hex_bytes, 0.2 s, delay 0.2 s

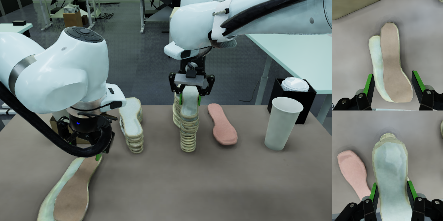R 77 417 667, -1 100 -1, -99 0 14, 55. L -218 461 477, -22 97 11, 95 24 -20, 70. Camera 562, 0 56 83, 100 0 0

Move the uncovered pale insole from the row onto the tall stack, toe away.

7FC7F98047F97FD7EAD4980080080080080080035E
